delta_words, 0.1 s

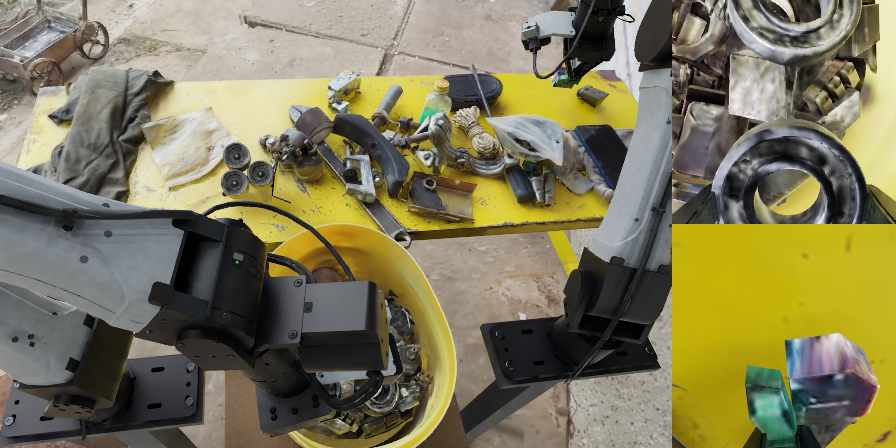R 442 488 681, 20 97 10, 20 -14 97, 11. L 8 510 143, 27 96 3, 22 -3 -98, 51. Camera 567, 5 82 57, 100 -6 0

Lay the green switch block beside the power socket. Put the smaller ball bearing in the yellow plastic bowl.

R right 3 down 27 away 3 cw 1 tipleft 1 close 11 L right 3 down 12 away 6 tipaway 2 ccw 2 tipright 1 close 41
